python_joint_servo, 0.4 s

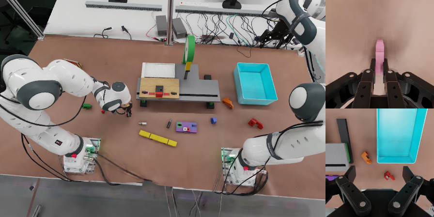R joints 0 2 -5 -93 0 91 -5, 549 -569 427, -8 -1 -100, 3 -100 0, 88. L joints -24 11 -19 -156 7 165 -155, 275 238 20, -1 0 -100, 97 24 -1, 12. Camera -163 -22 1113, 41 2 -91, 7 -100 1
right.servo_j([0.004, 0.036, -0.079, -1.627, -0.007, 1.596, -0.085])
right.gripper.move(0.088)
left.servo_j([-0.421, 0.185, -0.334, -2.720, 0.128, 2.885, -2.700])
left.gripper.move(0.012)

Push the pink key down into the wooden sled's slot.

left.servo_j([-0.405, 0.000, -0.408, -2.773, 0.070, 2.798, -2.454])
left.gripper.move(0.000)
